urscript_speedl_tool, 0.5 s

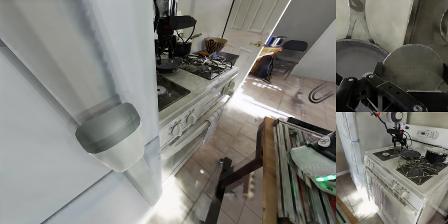R -11 189 555, 0 100 2, -60 2 -80, 87. Camera 276, 2 70 72, 100 -2 0

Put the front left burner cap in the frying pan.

speedl(in_tool([-0.081, -0.147, 0.026, 0.00, 0.01, 0.21]), a=5)
rq_move(121)
